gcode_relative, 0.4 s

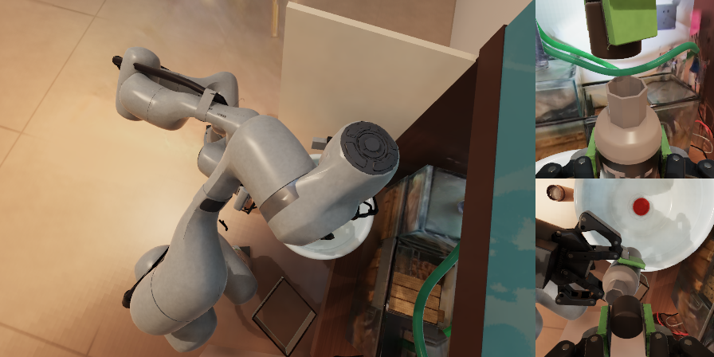R 257 -194 679, 0 0 -100, 99 -14 0, 31. L 261 -205 575, 83 -55 -9, -55 -84 0, 49. Camera 137 -314 1310, 1 30 -95, 100 -5 0

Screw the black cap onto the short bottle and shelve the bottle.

T1 G91 G1 X-10.4 Y2.2 Z-9.2 A-2.2 B-3.9 C0.0 S0.0
T2 G91 G1 X-0.2 Y1.3 Z-0.5 A0.0 B-0.3 C0.2 S9.4
